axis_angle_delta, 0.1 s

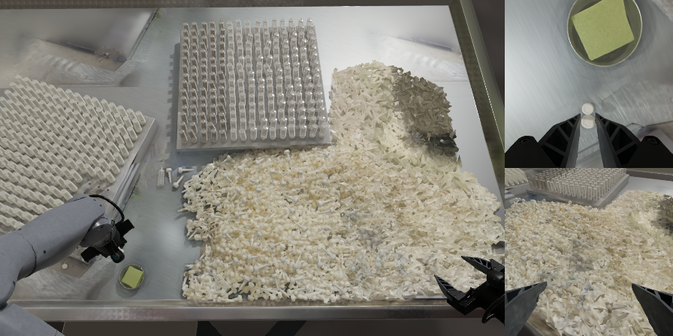R 252 -491 205, 69 43 -59, 50 -86 -4, 82. L 349 332 34, 0 0 -100, -65 76 0, 14. Camera 66 -44 1157, 42 0 -91, 0 -100 -1

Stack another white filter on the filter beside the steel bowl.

left position: -0.2 -0.2 -1.0; gripper: 0.7
